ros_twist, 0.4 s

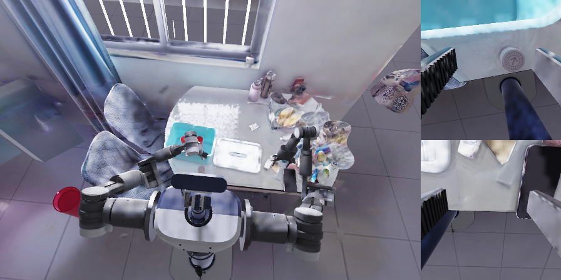R 449 -419 156, -5 2 -100, 0 -100 -2, 75. L 436 77 198, 18 -2 -98, -21 -98 -1, 72. Camera -194 -41 1428, 52 3 -85, 9 -100 2

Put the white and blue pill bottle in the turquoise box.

right_twist: {linear: {x: 0.000, y: 0.000, z: 0.000}, angular: {x: 0.00, y: 0.00, z: 0.00}}
right_gripper: {position: 0.075}
left_twist: {linear: {x: -0.064, y: -0.066, z: -0.160}, angular: {x: -0.05, y: -0.16, z: 0.24}}
left_gripper: {position: 0.074}
